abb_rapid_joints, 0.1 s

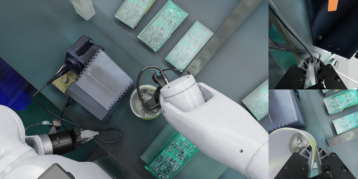R joints 17 -71 -40 -111 112 36 -14, 324 34 109, 9 24 -97, 94 -34 0, 4. L joints 167 -107 -101 -125 -69 44 -15, 107 102 32, 70 -44 -56, 59 -9 81, 4. Camera 167 -5 967, 14 12 -98, 66 -75 0
T_ROB_R: MoveAbsJ [17.0,-71.2,-40.2,-110.9,112.3,35.8,-14.1], vmax, fine, tool0;
T_ROB_R: g_MoveTo 3.5;
T_ROB_L: MoveAbsJ [167.4,-107.2,-101.5,-124.6,-69.1,44.0,-15.4], vmax, fine, tool0;
T_ROB_L: g_MoveTo 4.4;

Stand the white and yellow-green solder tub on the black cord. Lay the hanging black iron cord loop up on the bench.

T_ROB_R: g_MoveTo 0.0;
T_ROB_L: MoveAbsJ [167.1,-104.9,-99.6,-125.2,-69.5,40.5,-12.4], vmax, fine, tool0;
T_ROB_L: g_MoveTo 0.0;
